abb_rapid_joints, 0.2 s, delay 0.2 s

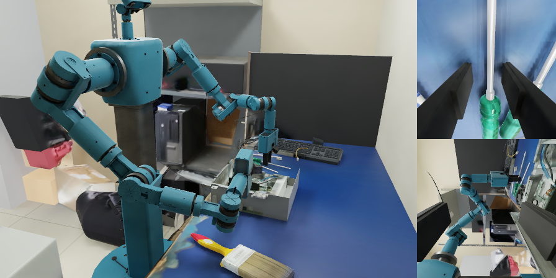R joints 138 -94 77 33 -80 83 -10, 522 -73 194, -5 100 2, 0 2 -100, 72. L joints -124 -76 141 -87 -35 99 -36, 522 334 17, 0 0 -100, -21 -98 0, 31. Camera 753 -1146 671, -32 88 -34, 94 34 0
T_ROB_R: MoveAbsJ [137.6,-93.8,76.8,32.8,-80.4,82.7,-9.8], vmax, fine, tool0;
T_ROB_R: g_MoveTo 71.7;
T_ROB_L: MoveAbsJ [-124.2,-75.6,140.5,-87.1,-34.9,99.0,-35.5], vmax, fine, tool0;
T_ROB_L: g_MoveTo 30.6;

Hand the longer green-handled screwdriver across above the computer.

T_ROB_R: g_MoveTo 71.6;
T_ROB_L: MoveAbsJ [-124.0,-75.6,140.5,-87.0,-34.7,98.9,-35.8], vmax, fine, tool0;
T_ROB_L: g_MoveTo 0.0;
